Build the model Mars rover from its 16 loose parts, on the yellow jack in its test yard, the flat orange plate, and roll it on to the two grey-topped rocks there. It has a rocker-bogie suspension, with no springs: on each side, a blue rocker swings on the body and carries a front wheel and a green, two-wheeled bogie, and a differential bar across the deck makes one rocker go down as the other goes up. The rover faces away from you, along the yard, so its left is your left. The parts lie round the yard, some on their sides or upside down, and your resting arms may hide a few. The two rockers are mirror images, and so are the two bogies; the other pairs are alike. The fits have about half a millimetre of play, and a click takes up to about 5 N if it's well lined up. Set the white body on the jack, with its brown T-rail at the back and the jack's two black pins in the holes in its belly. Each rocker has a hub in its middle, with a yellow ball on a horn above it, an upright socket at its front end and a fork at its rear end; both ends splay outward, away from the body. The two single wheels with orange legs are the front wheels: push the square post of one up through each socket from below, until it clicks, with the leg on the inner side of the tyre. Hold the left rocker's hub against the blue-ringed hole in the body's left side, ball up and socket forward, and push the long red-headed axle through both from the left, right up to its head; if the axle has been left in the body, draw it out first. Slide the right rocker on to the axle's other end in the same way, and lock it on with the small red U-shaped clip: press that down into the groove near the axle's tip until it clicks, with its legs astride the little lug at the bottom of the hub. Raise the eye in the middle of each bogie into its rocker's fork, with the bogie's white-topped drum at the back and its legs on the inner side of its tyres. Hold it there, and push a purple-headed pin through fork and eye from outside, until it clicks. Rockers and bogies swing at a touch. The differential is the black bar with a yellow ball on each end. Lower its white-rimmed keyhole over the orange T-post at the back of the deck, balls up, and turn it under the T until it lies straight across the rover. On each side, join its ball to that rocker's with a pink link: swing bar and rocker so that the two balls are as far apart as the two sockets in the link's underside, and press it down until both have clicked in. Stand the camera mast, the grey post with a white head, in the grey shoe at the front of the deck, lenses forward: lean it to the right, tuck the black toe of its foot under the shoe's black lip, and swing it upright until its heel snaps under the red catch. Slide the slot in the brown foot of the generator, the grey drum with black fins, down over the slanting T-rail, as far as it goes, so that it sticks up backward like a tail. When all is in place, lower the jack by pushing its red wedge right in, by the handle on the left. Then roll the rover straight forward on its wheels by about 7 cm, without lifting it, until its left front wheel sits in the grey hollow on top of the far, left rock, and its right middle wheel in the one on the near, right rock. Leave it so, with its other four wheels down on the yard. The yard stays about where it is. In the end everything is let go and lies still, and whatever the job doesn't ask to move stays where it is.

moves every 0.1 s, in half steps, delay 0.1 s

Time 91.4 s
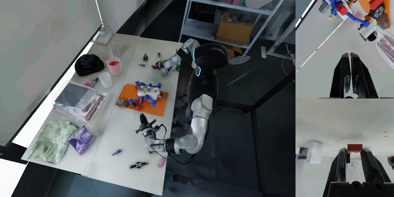C558 R509718463451571552428501431020e568661456 L489688345469507595434570473000e544659295

R500480494
R499496496
R501496502
R501494502
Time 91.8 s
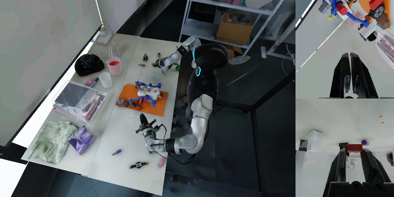C558 R509714463451571551428500430020e569657456 L489688345469507595434570473000e544659295

R499494502
R499496502
hold
hold
